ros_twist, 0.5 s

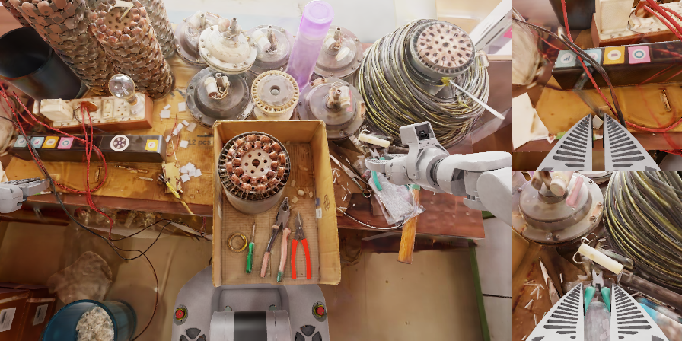R 706 -347 27, 41 10 -91, 23 -97 0, 46. L 658 542 21, 43 -5 -90, -12 -99 0, 18. Camera 442 -5 792, 30 -2 -95, -2 -100 1

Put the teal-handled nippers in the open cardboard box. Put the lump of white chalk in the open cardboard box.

right_twist: {linear: {x: -0.016, y: -0.003, z: 0.044}, angular: {x: 0.00, y: 0.00, z: 0.00}}
right_gripper: {position: 0.000}
left_twist: {linear: {x: -0.010, y: 0.000, z: 0.027}, angular: {x: 0.01, y: 0.00, z: 0.00}}
left_gripper: {position: 0.000}
